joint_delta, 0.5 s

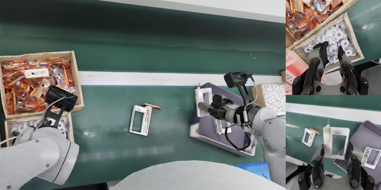R joints -121 -55 117 -130 -33 -4 66, 294 -319 125, 48 31 -82, 19 -95 -24, 58. L joints 66 -39 -25 -131 53 44 -68, 235 139 66, 27 -12 -95, -42 -91 -1, 21. Camera 143 207 840, 23 -39 -89, -10 -92 38

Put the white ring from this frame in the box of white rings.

R486483539517423872572460 L518493484508505488499516
